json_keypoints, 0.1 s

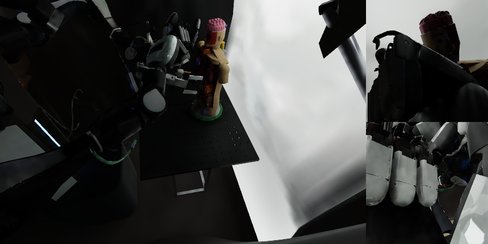R 447 -62 287, -2 61 -79, -16 -78 -61, 12, tips 52 97 72, 53 60 76, 28 80 14, 41 79 -2, 54 79 -14. L 519 128 363, 72 63 30, 66 -75 0, 76, tips 35 -126 76, 36 -24 80, 23 -73 15, 37 -72 0, 52 -72 -12. Camera 352 -564 630, 14 64 -76, 97 -23 -2
{"right": {"points": [448.4, -136.2, 381.4, 449.1, -49.9, 296.5, 444.1, -75.0, 277.0], "thumb": [51.7, 96.8, 71.8], "index": [53.0, 59.6, 76.2], "middle": [27.6, 80.0, 14.3], "ring": [40.7, 78.9, -1.8], "little": [54.1, 78.8, -14.1]}, "left": {"points": [432.9, 52.9, 326.5, 550.5, 92.4, 362.7, 487.1, 164.4, 363.1], "thumb": [35.1, -126.2, 76.3], "index": [36.4, -23.8, 80.5], "middle": [23.3, -72.7, 15.0], "ring": [37.4, -72.3, 0.4], "little": [52.5, -72.2, -12.1]}}

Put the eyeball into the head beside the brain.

{"right": {"points": [448.6, -128.3, 403.2, 450.5, -36.4, 325.4, 449.7, -50.5, 311.3], "thumb": [51.7, 97.3, 72.0], "index": [53.0, 59.5, 76.2]}, "left": {"points": [432.9, 53.0, 326.6, 552.3, 90.4, 362.7, 485.2, 166.5, 363.2], "thumb": [35.3, -125.5, 76.4], "index": [36.5, -24.6, 80.4]}}
